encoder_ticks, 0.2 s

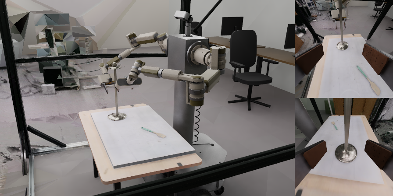R joints -27 27 -71 150 75 -112, 452 -356 188, -9 86 -50, 100 10 -1, 83. L joints 4 49 -99 -134 45 59, 456 40 333, -7 -86 -50, -100 9 -1, 83. Camera 901 1677 880, -32 -88 -34, -94 34 0
1741,2353,1245,3751,2902,771,83,2090,2607,925,519,2556,2714,83

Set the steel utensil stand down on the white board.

1743,2351,1249,3752,2905,768,84,2090,2607,925,519,2556,2714,84
